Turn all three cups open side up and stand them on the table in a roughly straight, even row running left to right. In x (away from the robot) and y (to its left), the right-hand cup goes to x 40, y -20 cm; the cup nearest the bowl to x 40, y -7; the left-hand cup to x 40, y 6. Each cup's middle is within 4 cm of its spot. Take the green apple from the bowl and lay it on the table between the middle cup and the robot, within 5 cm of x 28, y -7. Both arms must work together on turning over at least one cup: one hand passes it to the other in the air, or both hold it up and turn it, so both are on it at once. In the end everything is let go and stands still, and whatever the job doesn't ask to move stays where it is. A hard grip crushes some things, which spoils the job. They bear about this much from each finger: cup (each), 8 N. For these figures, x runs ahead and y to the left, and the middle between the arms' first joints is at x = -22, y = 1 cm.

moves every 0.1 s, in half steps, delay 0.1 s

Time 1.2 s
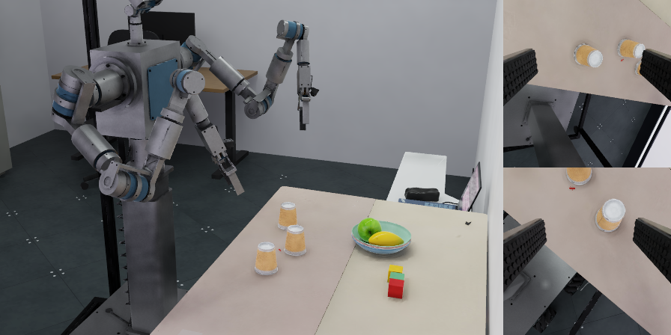C520 R489664658541590513535497406077e426645613 L546650759501586448505448414087e509639820

R564518599507492486500e519538573 L492522399475480506500
R558526598506492487500e506546576 L487524430483488503500
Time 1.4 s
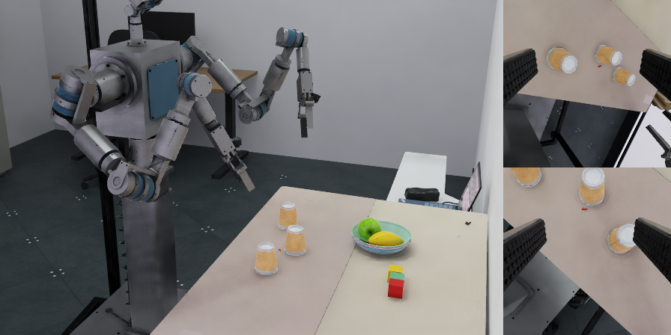C520 R497666669545588516537498407077e428648619 L546652747503580440513440421087e504644815

R554534601508494488500 L486518460488492501500e472536502
R548542600509494486500 L491510482495496502500e491518515
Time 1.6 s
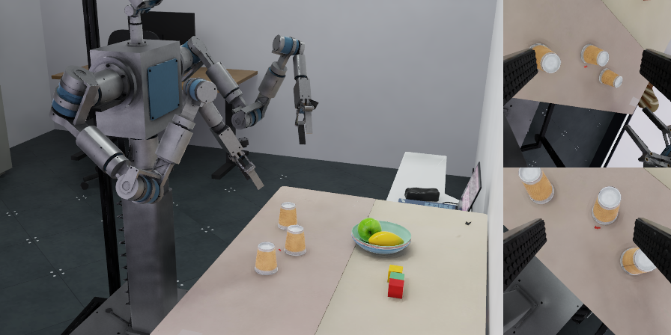C520 R505669683550584521540499408077e428654627 L544654739506575434518435427087e500649814

R540550598507494486500 L496504498
R534560598507492486500
